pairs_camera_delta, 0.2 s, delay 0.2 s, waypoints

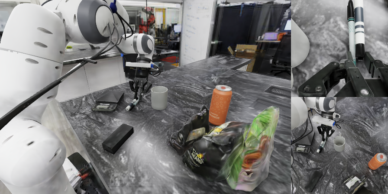R -42 2 801, -17 98 -8, -94 -13 33, 26. Camera 385, -4 -89 -45

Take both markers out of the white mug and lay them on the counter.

position x=+0 y=+3 z=+1 rotation rx=+0.2 ry=+0.0 rz=-0.1 grip=+18
